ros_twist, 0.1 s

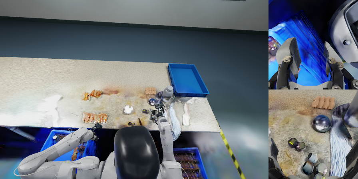R 556 -234 386, 95 16 -27, 17 -99 0, 126. L 282 344 242, 20 -11 -97, -53 -85 -1, 45. Camera -54 5 1363, 65 -1 -76, 2 -100 3

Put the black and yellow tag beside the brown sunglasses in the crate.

right_twist: {linear: {x: 0.000, y: 0.000, z: 0.000}, angular: {x: 0.00, y: 0.00, z: 0.00}}
right_gripper: {position: 0.126}
left_twist: {linear: {x: 0.076, y: -0.141, z: 0.010}, angular: {x: 0.00, y: 0.04, z: -0.29}}
left_gripper: {position: 0.045}
